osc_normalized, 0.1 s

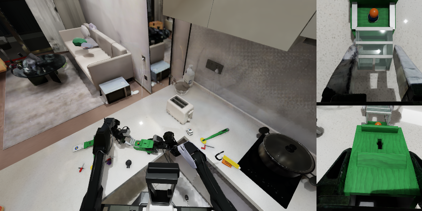R 424 101 62, 14 95 -27, 99 -14 1, 66. L 443 231 57, -11 -74 -67, -99 15 1, 44. Camera -50 2 966, 70 3 -72, 4 -100 0

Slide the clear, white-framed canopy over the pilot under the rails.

[0.000, 0.000, 0.000, 0.000, 0.000, 0.000, -0.04, -0.002, -0.018, 0.002, 0.000, 0.000, 0.000, 0.41]
